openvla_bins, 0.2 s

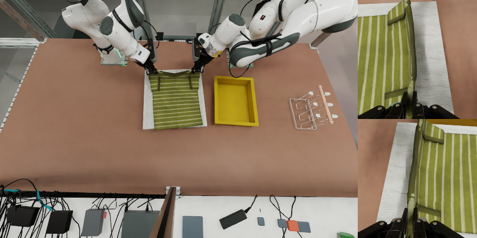R -143 -290 845, 39 19 90, 16 95 -27, 12. L 91 -302 864, -43 28 86, 0 -95 31, 12. Camera 936, 0 -32 -95

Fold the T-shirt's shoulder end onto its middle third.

130 149 108 141 129 132 1 131 148 110 142 124 124 0
